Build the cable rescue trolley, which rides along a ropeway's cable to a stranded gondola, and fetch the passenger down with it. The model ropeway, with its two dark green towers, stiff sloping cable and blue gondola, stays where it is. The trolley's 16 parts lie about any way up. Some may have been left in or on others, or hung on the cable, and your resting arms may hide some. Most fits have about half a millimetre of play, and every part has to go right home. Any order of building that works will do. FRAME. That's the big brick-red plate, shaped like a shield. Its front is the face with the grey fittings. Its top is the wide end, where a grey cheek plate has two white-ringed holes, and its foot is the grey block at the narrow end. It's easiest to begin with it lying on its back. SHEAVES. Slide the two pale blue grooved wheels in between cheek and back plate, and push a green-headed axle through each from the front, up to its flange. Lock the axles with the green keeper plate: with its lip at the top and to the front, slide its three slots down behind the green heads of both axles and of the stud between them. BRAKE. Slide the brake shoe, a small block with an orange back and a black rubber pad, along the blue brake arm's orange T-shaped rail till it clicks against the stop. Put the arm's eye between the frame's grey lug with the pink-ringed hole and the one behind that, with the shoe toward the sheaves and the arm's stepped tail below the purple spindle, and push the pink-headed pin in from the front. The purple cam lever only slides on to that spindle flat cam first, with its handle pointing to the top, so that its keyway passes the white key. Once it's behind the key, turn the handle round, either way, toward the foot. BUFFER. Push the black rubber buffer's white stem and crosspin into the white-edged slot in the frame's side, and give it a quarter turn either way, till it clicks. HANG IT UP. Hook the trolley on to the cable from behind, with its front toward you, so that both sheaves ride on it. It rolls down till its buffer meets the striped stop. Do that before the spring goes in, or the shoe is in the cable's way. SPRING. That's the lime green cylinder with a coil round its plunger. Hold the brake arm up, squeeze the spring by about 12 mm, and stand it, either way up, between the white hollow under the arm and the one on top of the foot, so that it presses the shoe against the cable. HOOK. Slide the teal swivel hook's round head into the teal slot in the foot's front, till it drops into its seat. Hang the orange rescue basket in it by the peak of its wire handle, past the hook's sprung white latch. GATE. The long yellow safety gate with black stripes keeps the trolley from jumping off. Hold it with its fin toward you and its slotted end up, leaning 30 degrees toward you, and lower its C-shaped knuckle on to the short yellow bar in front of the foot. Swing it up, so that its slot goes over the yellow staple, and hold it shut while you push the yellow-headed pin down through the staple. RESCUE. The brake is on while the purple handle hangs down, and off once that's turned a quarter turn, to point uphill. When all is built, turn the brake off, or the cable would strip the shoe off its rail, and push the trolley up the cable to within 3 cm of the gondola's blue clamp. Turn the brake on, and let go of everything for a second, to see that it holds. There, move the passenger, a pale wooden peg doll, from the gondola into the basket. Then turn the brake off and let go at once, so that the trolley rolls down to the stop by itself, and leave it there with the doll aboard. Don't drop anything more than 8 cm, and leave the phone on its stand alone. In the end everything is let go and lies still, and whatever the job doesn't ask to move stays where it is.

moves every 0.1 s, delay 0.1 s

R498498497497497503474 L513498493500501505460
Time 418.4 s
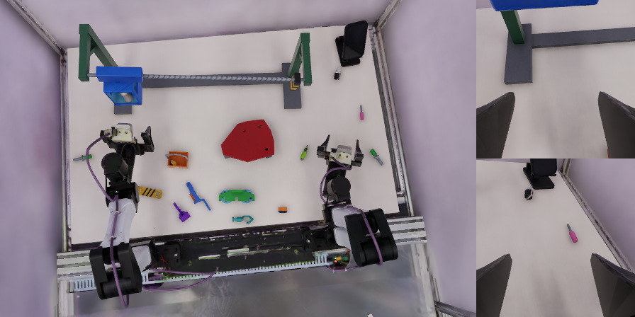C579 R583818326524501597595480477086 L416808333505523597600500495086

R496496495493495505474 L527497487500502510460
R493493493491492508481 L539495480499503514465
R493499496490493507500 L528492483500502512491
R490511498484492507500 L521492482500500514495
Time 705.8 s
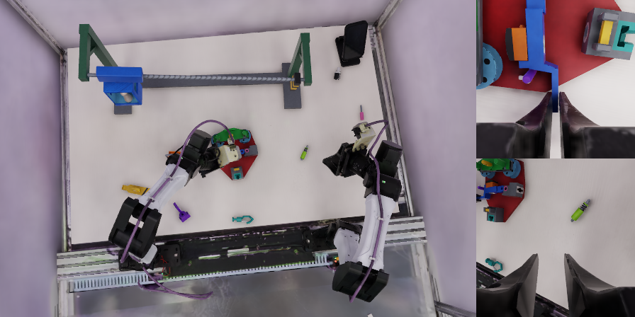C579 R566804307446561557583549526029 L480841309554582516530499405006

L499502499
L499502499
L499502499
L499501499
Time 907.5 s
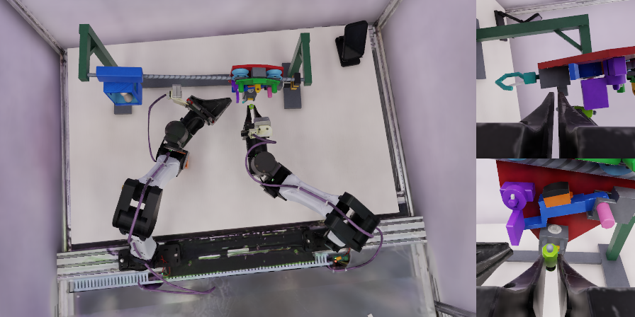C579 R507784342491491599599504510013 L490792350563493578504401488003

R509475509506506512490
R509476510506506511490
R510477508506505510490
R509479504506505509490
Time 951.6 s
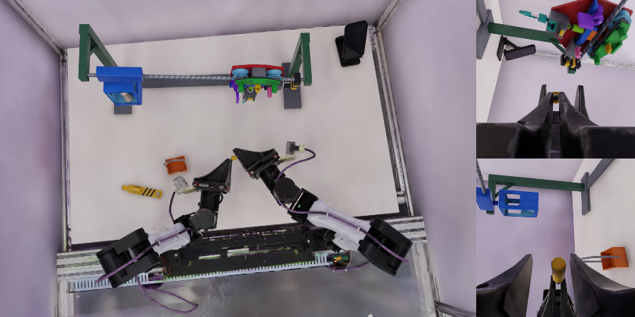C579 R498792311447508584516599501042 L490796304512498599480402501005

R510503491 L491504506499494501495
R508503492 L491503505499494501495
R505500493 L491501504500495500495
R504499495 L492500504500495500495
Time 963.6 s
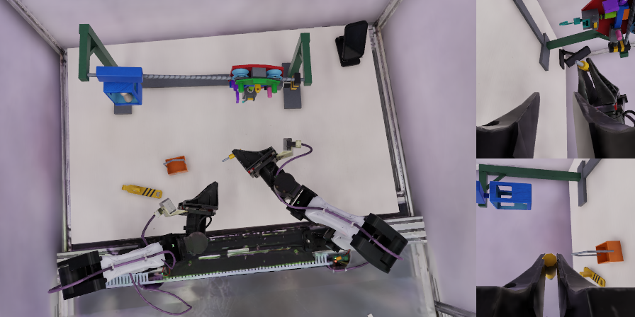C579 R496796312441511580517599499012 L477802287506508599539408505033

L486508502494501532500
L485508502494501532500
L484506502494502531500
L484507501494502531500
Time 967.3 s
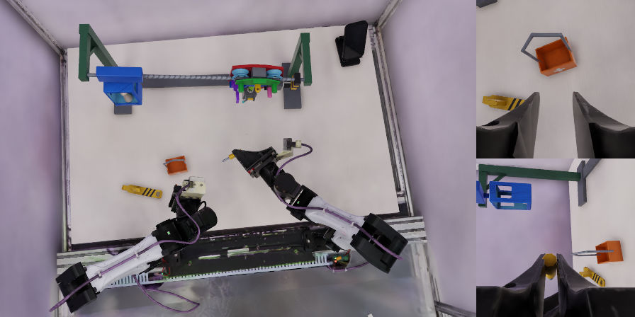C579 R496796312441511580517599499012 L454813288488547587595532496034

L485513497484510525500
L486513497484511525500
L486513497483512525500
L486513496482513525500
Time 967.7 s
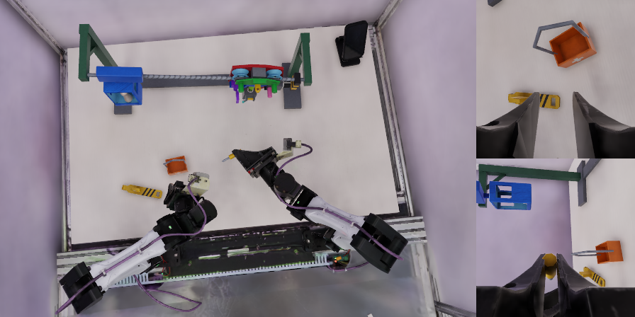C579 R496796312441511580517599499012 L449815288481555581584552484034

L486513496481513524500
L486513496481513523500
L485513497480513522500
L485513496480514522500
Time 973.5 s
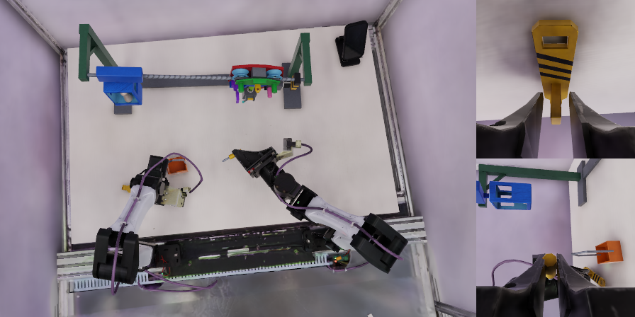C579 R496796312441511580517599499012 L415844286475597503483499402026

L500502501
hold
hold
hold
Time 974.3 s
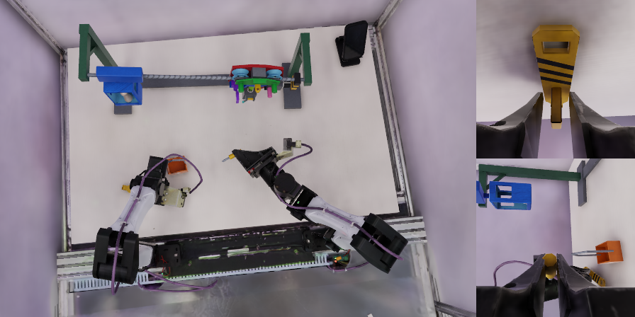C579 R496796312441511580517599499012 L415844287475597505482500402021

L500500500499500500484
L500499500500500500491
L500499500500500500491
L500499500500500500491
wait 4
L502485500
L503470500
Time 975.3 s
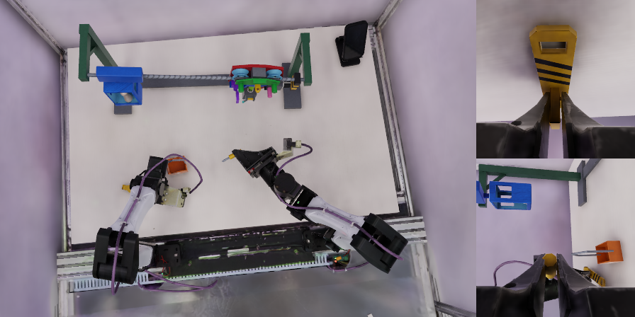C579 R496796312441511580517599499012 L415844286475597504482500402010

L504455501
L513449506504499497491
L521452504504497496491
L527458500503496495491
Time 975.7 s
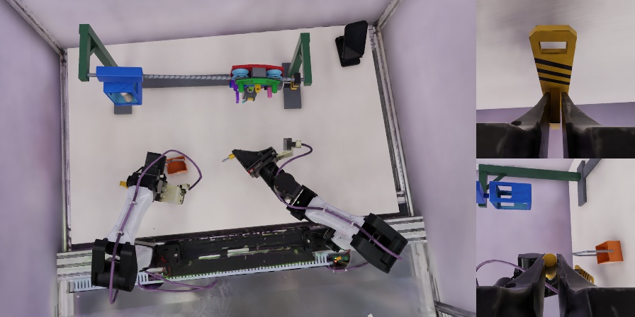C579 R496796312441511580517599499012 L417831289477597508482504402010

L532462499503495493491
L533463501505493492491
L535462502506493491491
L526471501505493493491
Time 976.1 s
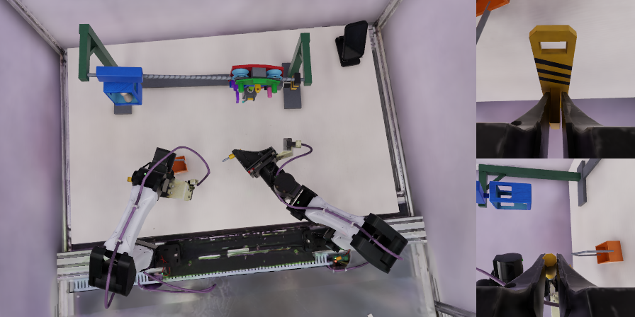C579 R496796312441511580517599499012 L425823291482598511484508402010

R505498502505500496490 L526472502506493492491
R511496505509500493490 L528472503507492491491
R514494506512499491490 L531470506509492491491
R517492508517498488490 L536468511512491487491
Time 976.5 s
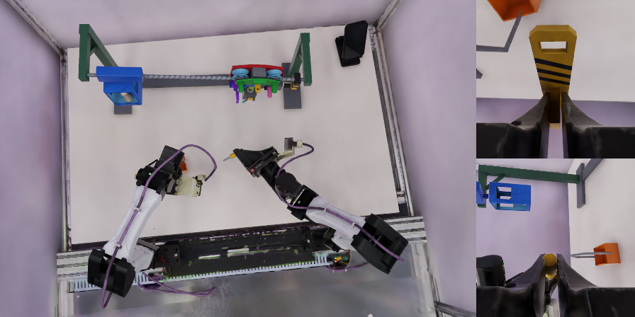C579 R498796313441510580519598501012 L433815293488598515488514402010

R517490508521497486490 L537469513514489484491
R518490508524496484490 L539470516516488481491
R518488507525496483490 L541469519518487479491
R518487507526495483490 L543467522521487478491
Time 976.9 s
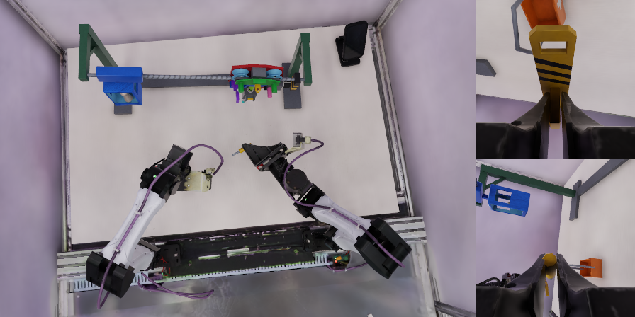C579 R505794317442503582532593519012 L443808295499597525499525403010

R517485506527495482490 L545464526523486476491
R518486506527495482490 L547463528524486475491
R517487506527495482490 L547461530524486475491
R517487505527495482490 L547459531525486474491
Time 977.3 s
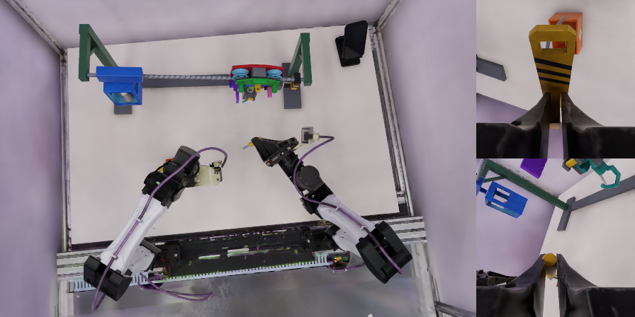C579 R512791321441494580544581538012 L453803300511591540514538409010

R516487505527495482490 L547456532526486474491
R516487505527494481490 L546454533527486473491
R516486504527494481490 L545452533527485473491
R516486504527494481490 L545451533527485473491
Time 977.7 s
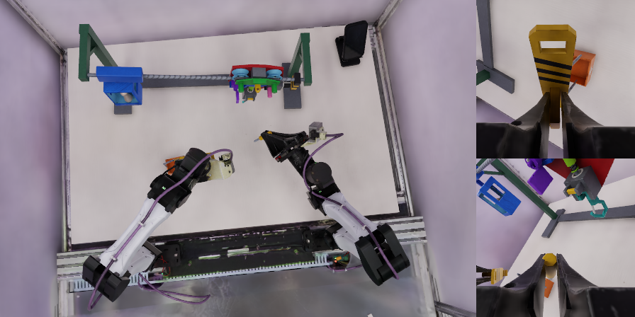C579 R518788324439487578554566553012 L464798305520582553528547416010

R515486504527494481490 L544450532527485473491
R515486504528494482490 L544450531527485472491
R515486505528494482490 L543451532526485472491
R515486507527494481490 L543454531525484472491
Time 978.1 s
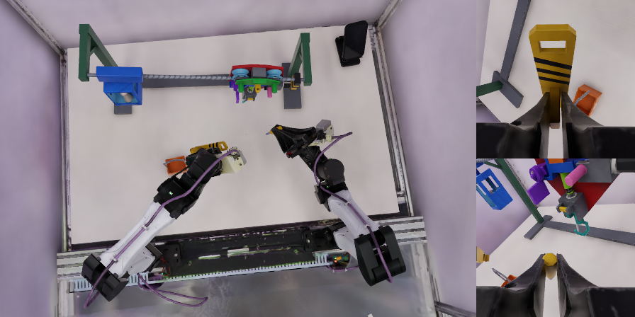C579 R526785327434481573561544566012 L475790311528566570545555430010

R514486507527495481490 L543457531524484472491
R514483508528495481490 L543458530524485472491
R514481509528494482490 L542456529525485472491
R508485506522495486490 L540453528525485471491
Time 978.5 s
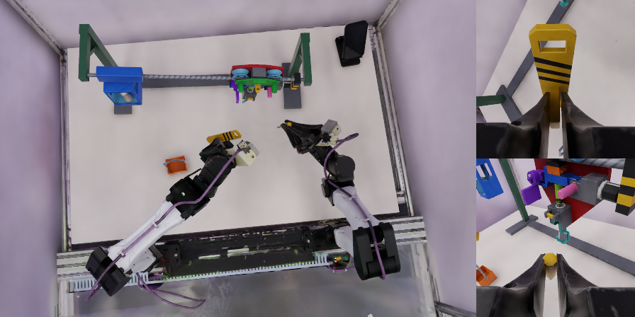C579 R533783330428476566564515575012 L487782318530545584563557447010

R502488503515496491490 L539452526525485470491
R496491499510496495490 L539451525525485470491
R496493500507497497490 L538447524525485469491
R498494503505499497490 L538443523526485468491
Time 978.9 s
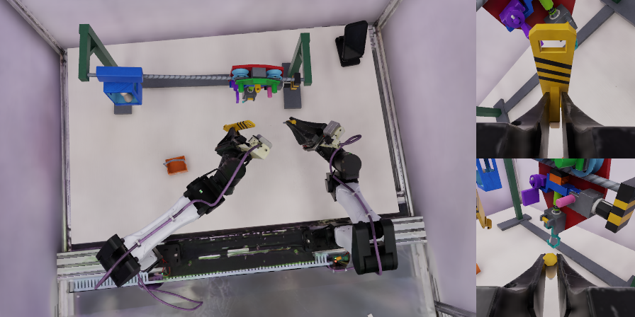C579 R534781330425474561562504578012 L498779325526526593575554463010

R498495504504500498490 L537438522527486466491
R499496504 L531441520527486465491
R499499503 L525446518527487466491
L512462515526487467491
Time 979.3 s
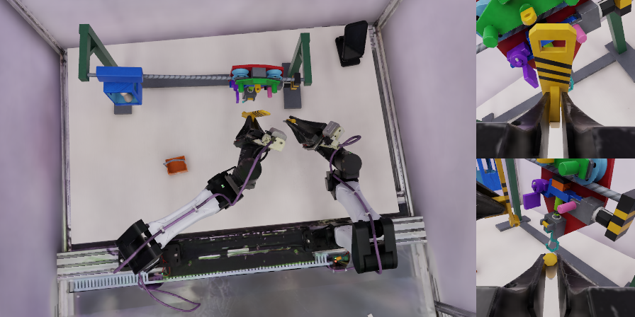C579 R534780331424474560562500579012 L509773332519504598588543482010

L502474513526487468491
L494482509523489470491
L489489506520492473491
L488492503516495477491
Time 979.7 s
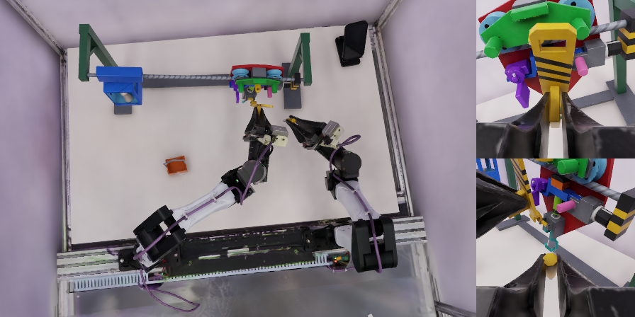C579 R534780331424474560562499579012 L512773337509486599595529496010

L490488501513497481491
L490489501510498483491
L491491502507499485491
L493496502505501487491
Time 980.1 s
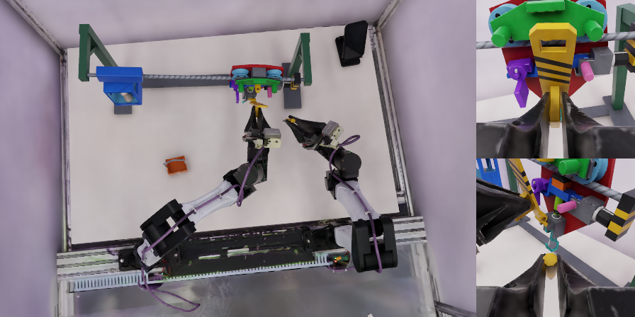C579 R534780331424474559562499579012 L510773338504477597598518501010

L494500503504502488491
L496503503504502488491
L498503503504503488491
L501500501504504490491
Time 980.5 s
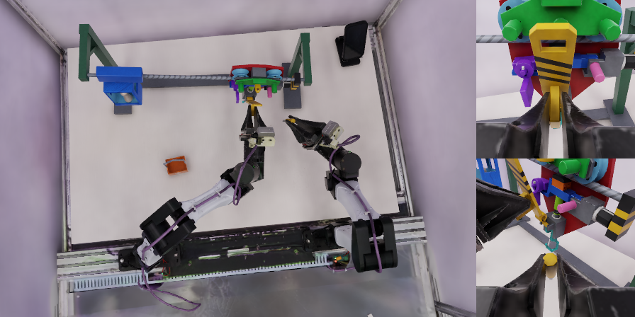C579 R534780331424474559562499579012 L507775339501476597599512502010

L502497500504504491491
L502496499504503493491
L503496498503503493491
L503496498503503494491
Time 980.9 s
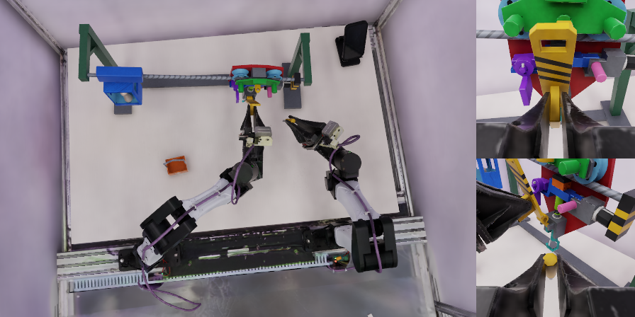C579 R534780331424474559562499579012 L507776340501475597600510501010

L503496498503503494491
L503496498503502495491
L502496499503502496491
L501497499502501498491
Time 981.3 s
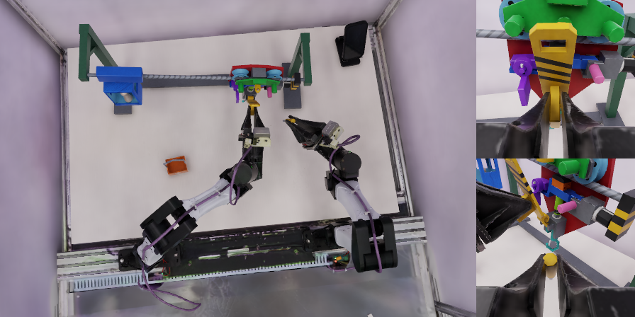C579 R534780331424474559562499579012 L507775340502473596600505500010

L501498499
hold
hold
hold
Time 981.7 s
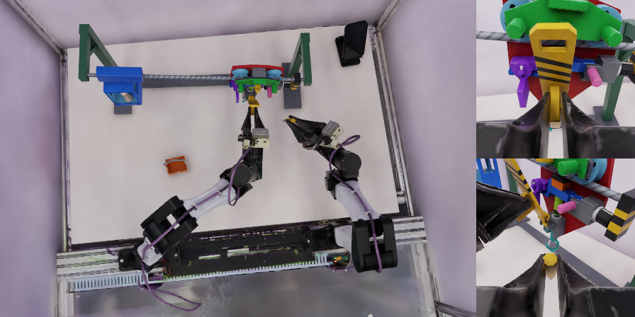C579 R534780331424474560562499579012 L507774339502472596600504499010

hold
L501502501
L501504501
L501506502
L500506502
L500506502500500502491
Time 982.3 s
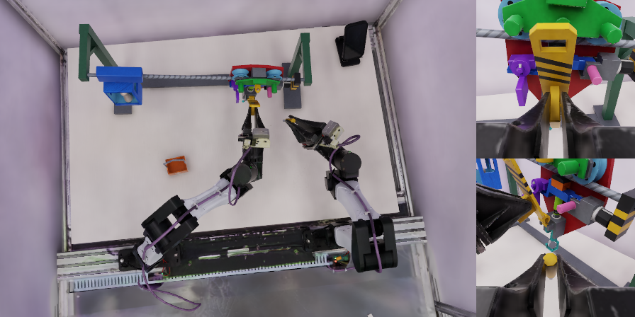C579 R534780331424474560562499579012 L508776340502472596600505499010

L499505502
L498504502
L496504502500499502491
L496504503500499503491
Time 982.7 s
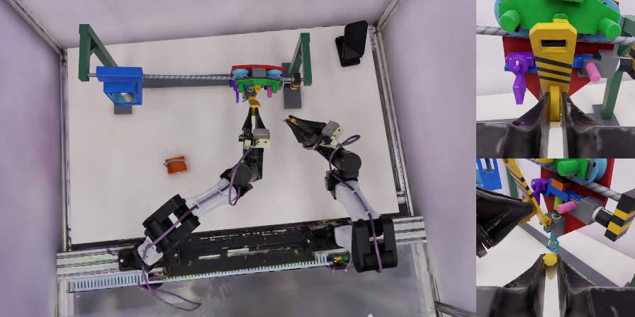C579 R534780331424474560562499579012 L508776340503472596600504498010

L495504503500498503491
L496505503500498504491
L497506503500497505491
L498507504499497506491
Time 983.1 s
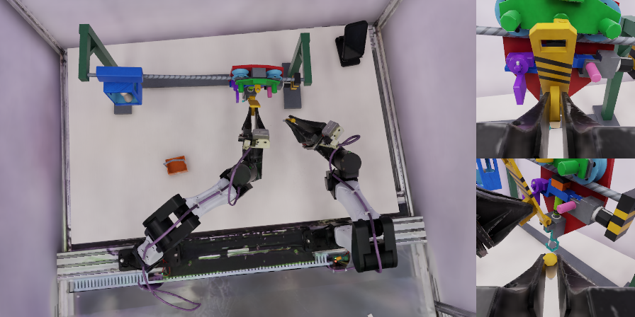C579 R534780331424474560562499579012 L508776340503471596600505498010

L499508504499496507491
L500509504498496508491
L500510505498495508491
L500511505497495508491
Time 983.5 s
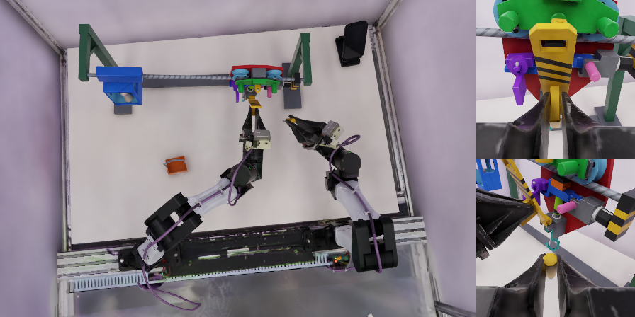C579 R534780331424474560562499579012 L508777340504469595600507498010

L500512505497494508491
L500511505497495507491
L499511504496495507491
L498511504496496506491
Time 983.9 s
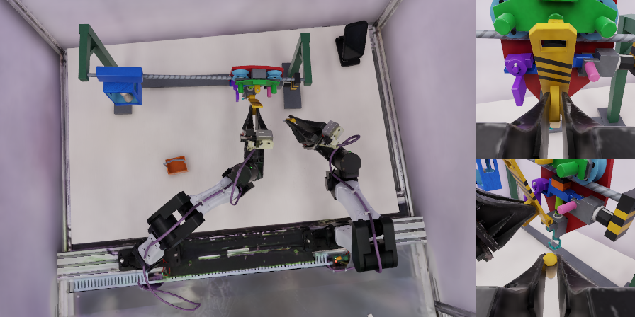C579 R534780331424473560562499579012 L509777341503468595600510500010

L499511504496496506491
L498511504496496505491
L499510503496496505491
L499510502496497504491
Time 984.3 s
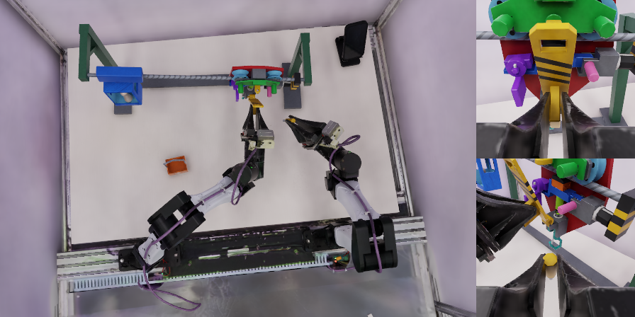C579 R534780331424473560562499579012 L509777341503468595599512500010

L498510502496497503491
L497509502496497503491
L497509501497497502491
L497508501497498502491
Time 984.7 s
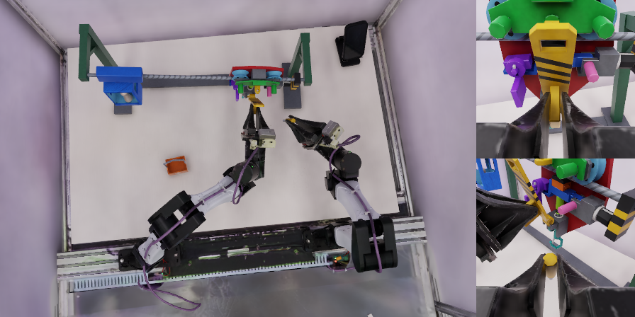C579 R534780331424473560562499579012 L509777341503468595599513501010

L497508501497498501491
L497508501497498501491
L498508500498498501491
L497504499497499499491
L497500497497500497491
L496497496497501495491
L496494495497501494491
L495491494497502493491
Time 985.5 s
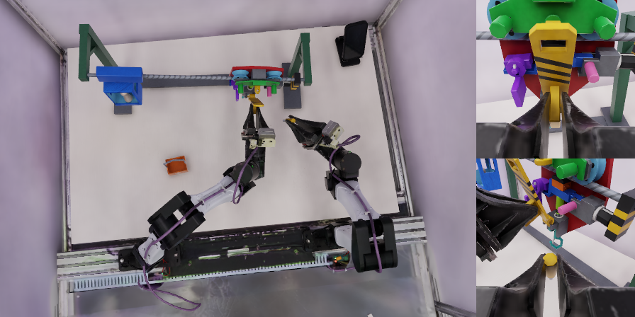C579 R534780331424473560562499579012 L509777341502470595599511501010

L496488493498503492491
L496488493499503493491
L497489493500503494491
L498489494501503495491
